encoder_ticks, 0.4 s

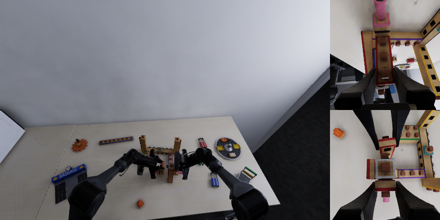R joints 20 93 -59 35 51 -84, 284 -94 149, 9 50 -86, 99 -10 5, 31. L joints -28 104 -63 -60 43 -79, 297 -3 139, 8 -70 -71, 100 6 6, 31. Camera -40 7 971, 69 -4 -72, -3 -100 2
2275,3107,1372,2442,2629,1092,31,1730,3226,1334,1369,2541,1153,31

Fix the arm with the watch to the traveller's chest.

2275,3106,1373,2443,2628,1092,19,1748,3247,1289,1403,2633,1198,18
